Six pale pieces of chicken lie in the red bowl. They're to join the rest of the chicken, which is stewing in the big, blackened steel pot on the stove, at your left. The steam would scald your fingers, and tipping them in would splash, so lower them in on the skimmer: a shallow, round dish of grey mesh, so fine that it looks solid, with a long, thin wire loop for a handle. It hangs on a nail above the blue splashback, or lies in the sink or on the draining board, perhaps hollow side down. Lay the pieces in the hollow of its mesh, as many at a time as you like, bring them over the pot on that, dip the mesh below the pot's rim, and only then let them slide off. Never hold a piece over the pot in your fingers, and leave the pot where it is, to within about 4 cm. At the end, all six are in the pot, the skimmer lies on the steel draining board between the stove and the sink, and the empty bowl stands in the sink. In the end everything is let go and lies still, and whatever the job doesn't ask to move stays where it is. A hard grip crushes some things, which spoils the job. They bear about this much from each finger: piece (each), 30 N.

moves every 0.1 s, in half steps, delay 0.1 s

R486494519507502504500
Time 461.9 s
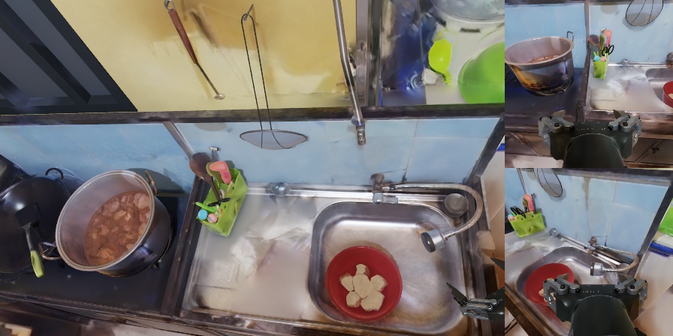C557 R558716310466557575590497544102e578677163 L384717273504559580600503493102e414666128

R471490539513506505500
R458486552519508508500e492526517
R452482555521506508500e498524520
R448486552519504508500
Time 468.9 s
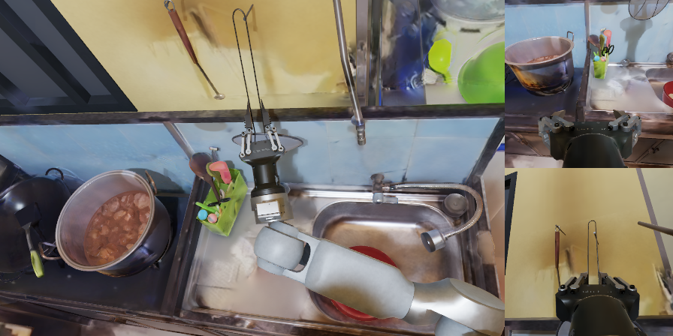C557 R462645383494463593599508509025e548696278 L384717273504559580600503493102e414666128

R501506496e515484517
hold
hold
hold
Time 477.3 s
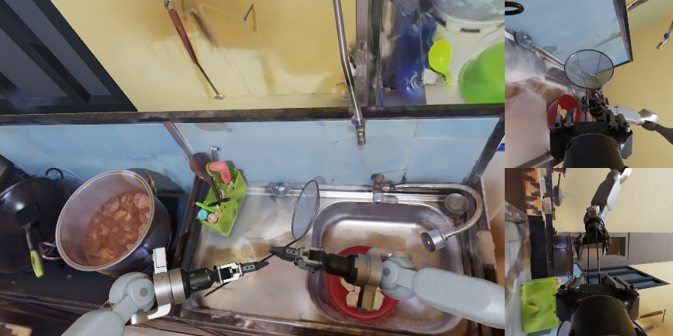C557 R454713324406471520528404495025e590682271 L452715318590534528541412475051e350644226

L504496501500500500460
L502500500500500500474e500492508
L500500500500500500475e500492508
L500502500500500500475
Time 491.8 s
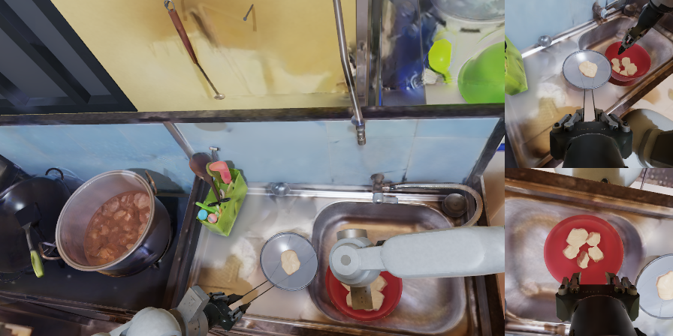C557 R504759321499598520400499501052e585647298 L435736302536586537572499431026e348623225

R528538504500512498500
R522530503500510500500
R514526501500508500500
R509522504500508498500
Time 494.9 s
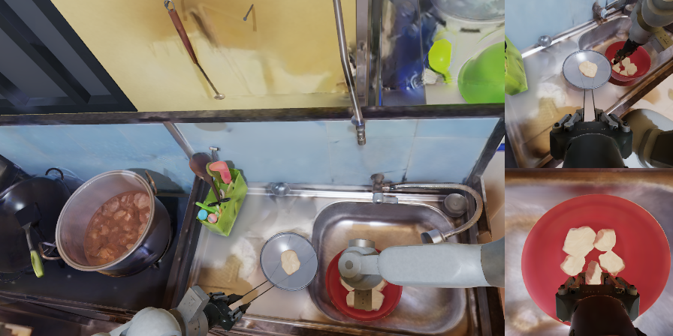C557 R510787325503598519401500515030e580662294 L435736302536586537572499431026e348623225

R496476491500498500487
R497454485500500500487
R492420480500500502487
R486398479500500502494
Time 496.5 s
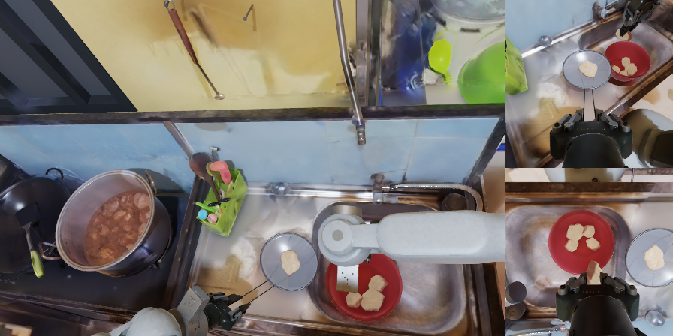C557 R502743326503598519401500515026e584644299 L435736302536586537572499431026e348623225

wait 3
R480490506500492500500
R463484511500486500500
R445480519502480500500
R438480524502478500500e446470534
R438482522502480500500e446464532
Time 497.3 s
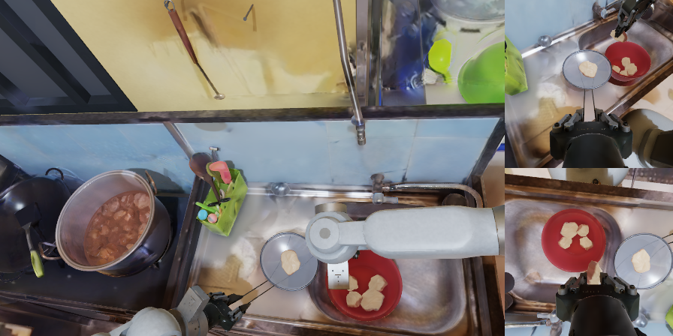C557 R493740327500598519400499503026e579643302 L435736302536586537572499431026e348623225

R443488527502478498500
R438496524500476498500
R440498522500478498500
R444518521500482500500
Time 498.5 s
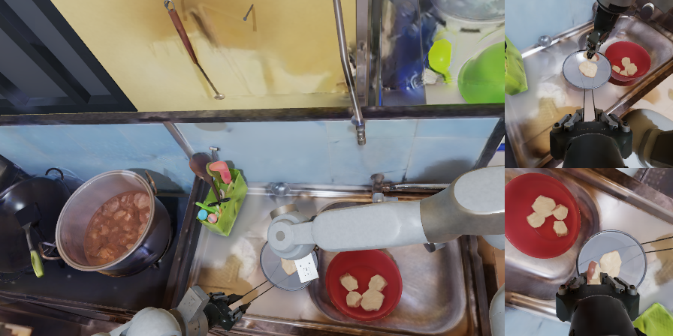C557 R471753334494598519403499475027e557643309 L435736302536586537572499431026e348623225

R503502503500500500513
R505502505
R508482500
R509462496
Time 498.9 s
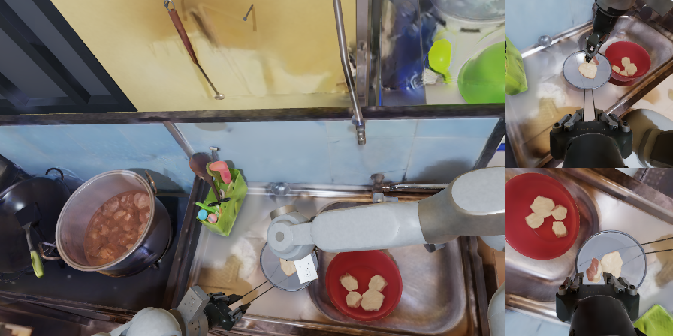C557 R471753334495598519403499475042e557643309 L435736302536586537572499431026e348623226

R511432486e529476498
R517412479e538466496
R517424479
R516442483
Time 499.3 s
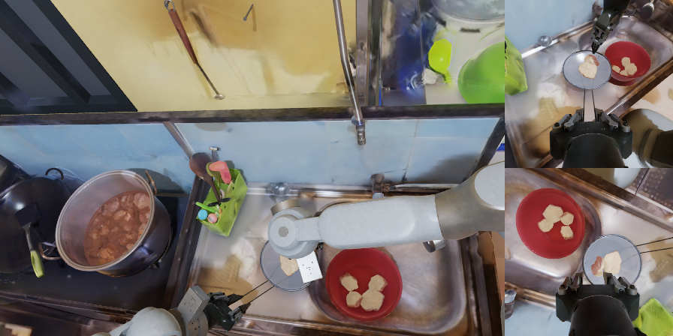C557 R474740331495598519403500476042e562639309 L435736302536586537572499431026e348623226

R508472490
R500490498
hold
hold
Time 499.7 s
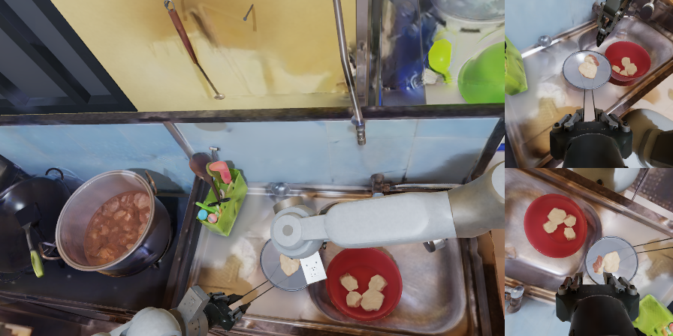C557 R476735329495598519403500475042e566636308 L435736302536586537572499431026e348623226

R519516490500494500512
R535532481500488500512
R551548472498482500509
R554550468498480500500
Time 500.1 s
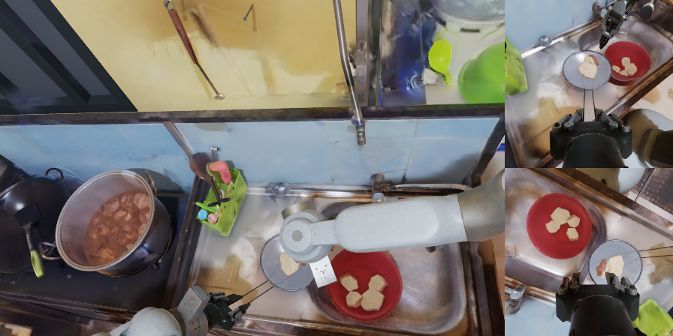C557 R480738328493598520405500470052e570637307 L435736302536586537572499431026e348623226

R558552467498482498500
R538536473498488498500
R538536475496488499500
R542544476498482502500
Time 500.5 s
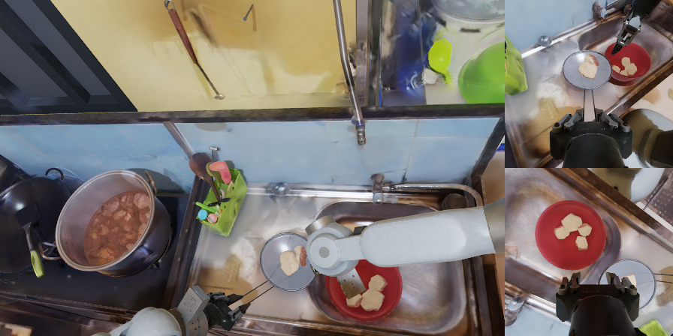C557 R489747323492598519409500459054e578639303 L435736302536586537572499431026e348623225

R558556469498482498500
R541540472498488498500
R531544478496486499500
R525550487498482500500
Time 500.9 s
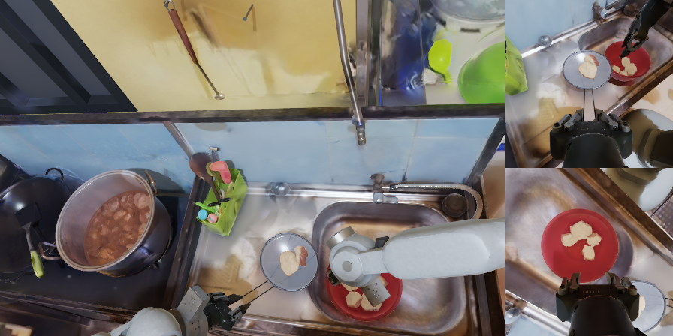C557 R497755319489598517414500448054e585640299 L435736302536586537572499431026e348623225

R532556486498486498500
R525544489498488500500
R521534490498492500500
R513528499500494498500
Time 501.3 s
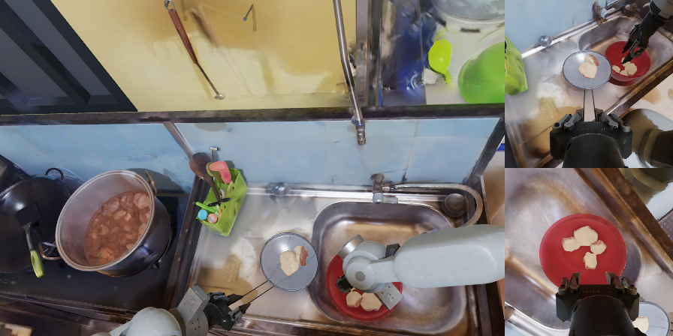C557 R501764317487598516420500439054e587643298 L435736302536586537572499431026e348623225

R504526499498494498500
R502524500498494500500
R502520500
R504518499500496500500
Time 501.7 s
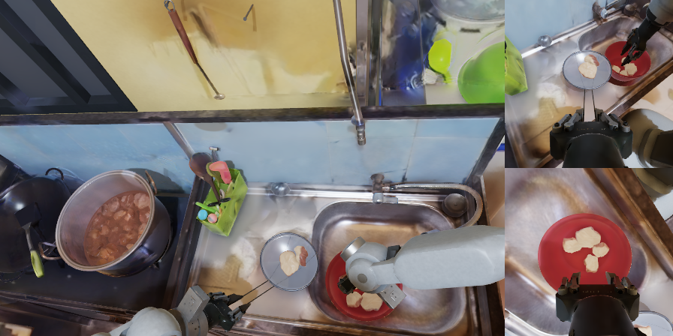C557 R501768318487598515423500436054e586644298 L435736302536586537572499431026e348623225

R500516500e486494509
R502518500498496498500e483492513
R501514504
R501508504
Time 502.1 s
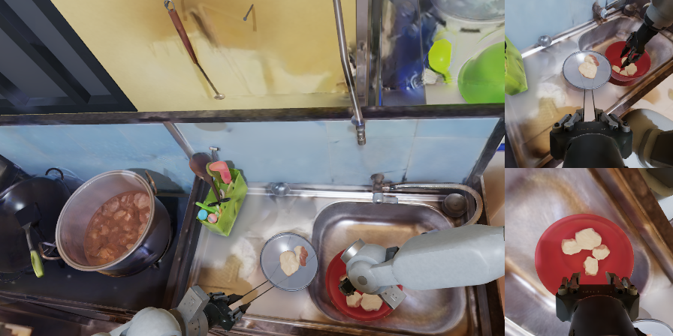C557 R501771317487598514425500434054e584644299 L435736302536586537572499431026e348623225

R502504500
R502504498
R502504498
hold
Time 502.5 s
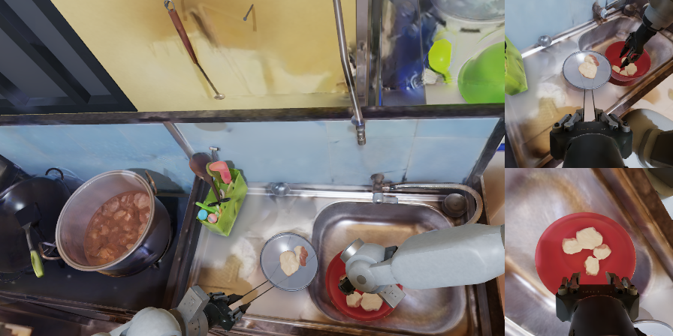C557 R501771318487598514425500434054e583644299 L435736302536586537572499431026e348623225

hold
hold
R500518502
R499538506
R498556508
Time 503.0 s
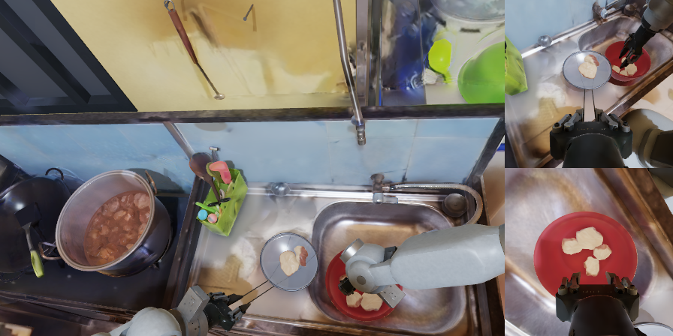C557 R501774318487598514425500434054e582645300 L435736302536586537572499431026e348623225

R496564511
R496560509500500500494
R498550510500500500494
R501526506500500500487
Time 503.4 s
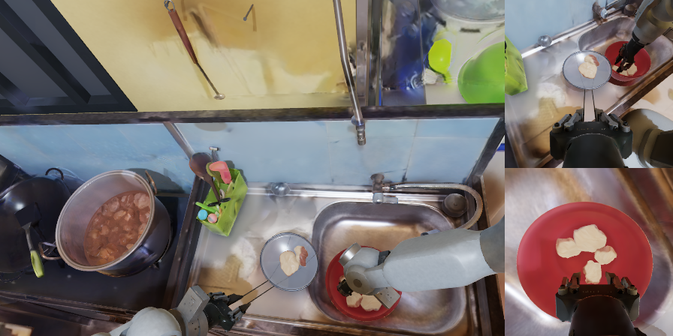C557 R500785320487598514425499433051e578651300 L435736302536586537572499431026e348623225

R501508504500502500487
R500500502500502500487
R500498502500500500487
R498498502502500500487
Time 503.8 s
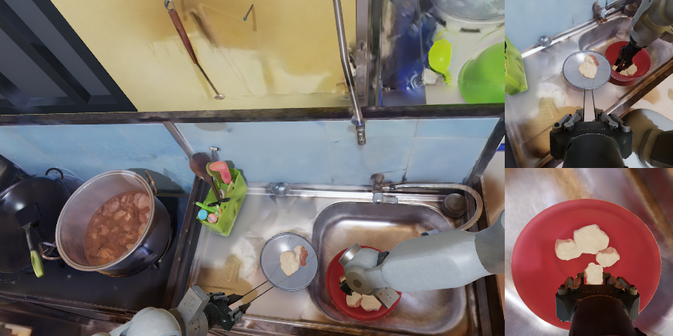C557 R500788320487598514425500434035e577653300 L435736302536586537572499431026e348623225

R498496502502500500487
R505474495500500500487
R511452488500500500487
R512416490502500500487
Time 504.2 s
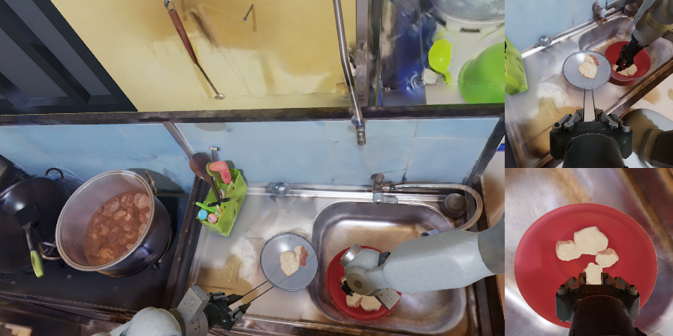C557 R501785319487598514425500434029e578651300 L435736302536586537572499431026e348623225

R509394488500500502494
R486382499502500502494
R469382512502498502494
R453386519502498502504
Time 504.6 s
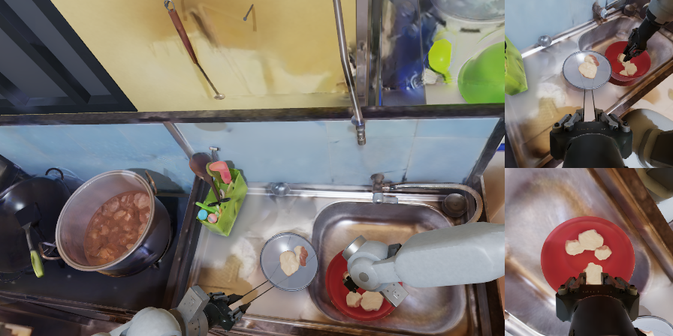C557 R502765317488598513425500434029e585641299 L435736302536586537572499431026e348623225

R453388527
R459410522
R468430518
R484464509e486464509
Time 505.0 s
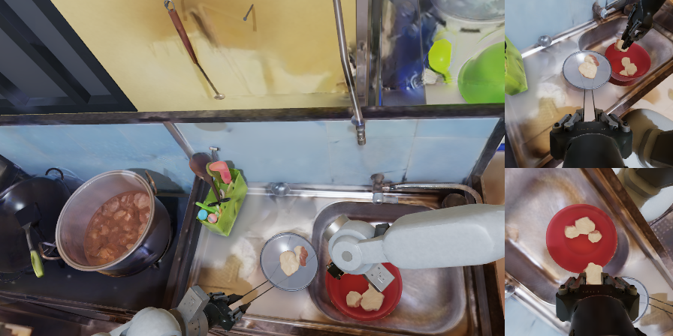C557 R494746321487598514424499434029e584632301 L435736302536586537572499431026e348623225

R491484504e491476506
R502498500
hold
hold
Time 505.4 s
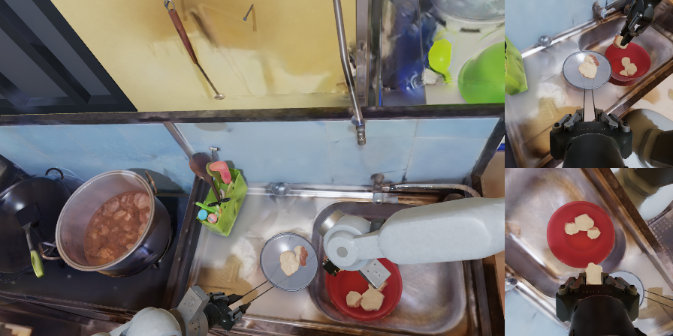C557 R492743322487598514425500434029e581628302 L435736302536586537572499431026e348623225

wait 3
R481492512
R461486522
R443482537
R438482542e435476527
R435482546e429472526
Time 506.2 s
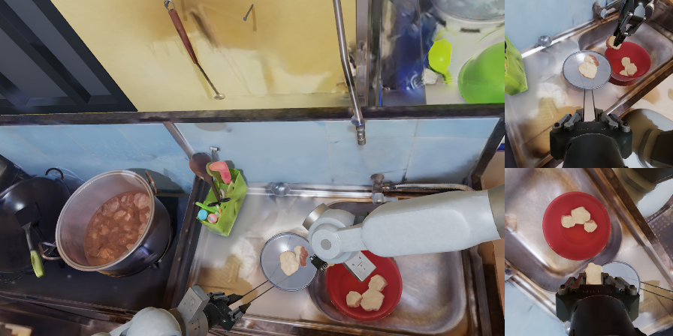C557 R484741325487598514425499434029e575627305 L435736302536586537572499431026e348623225

R462488533
R463496529
R448498532
R432496539e427486517
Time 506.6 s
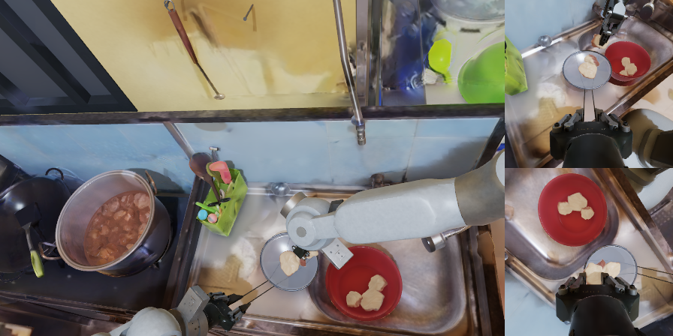C557 R475739332487598514425500434029e564624309 L435736302536586537572499431026e348623225

R457498528e447478511
R463510531
R454524535
R453526529
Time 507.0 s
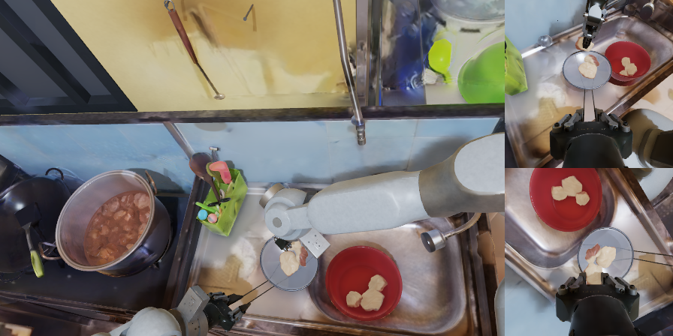C557 R465739337487598515425500434029e553622311 L435736302536586537572499431026e348623225

R472540519
R485558511e469532502
R496566501e475532501
R502560500
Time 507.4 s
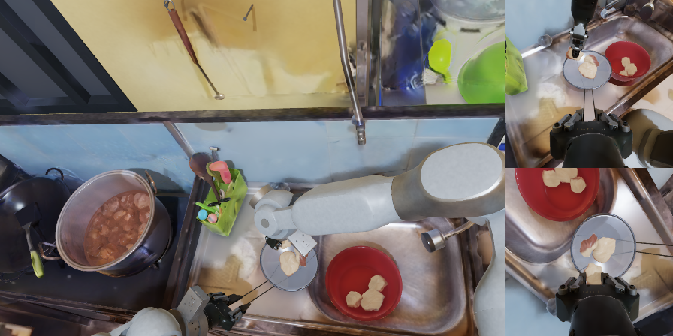C557 R459748341487598515425500434029e545628312 L435736302536586537572499431026e348623225

R502534500500500500518
R500512498500500500518
R500502502500500500513
hold
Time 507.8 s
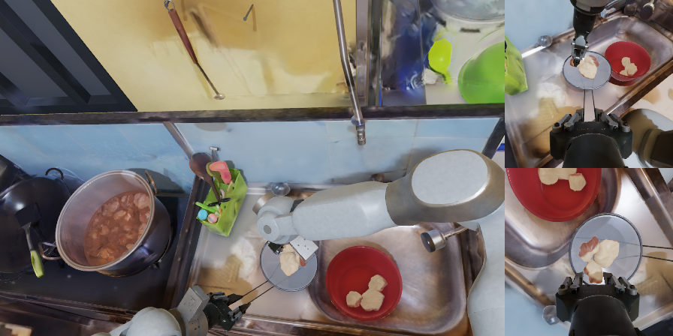C557 R459754340487598515425500434044e544631312 L435736302536586537572499431026e348623225

R505478497
R509454494
R527426477
R545414461
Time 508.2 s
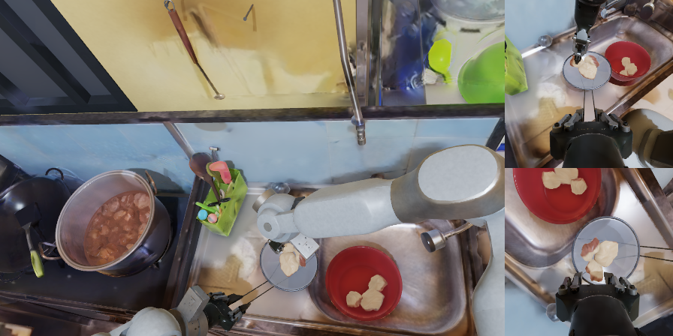C557 R462748339487598515425500434045e547627312 L435736302536586537572499431026e348623225

R544430458
R535450462e541448488
R519476477e518466494
R508490493
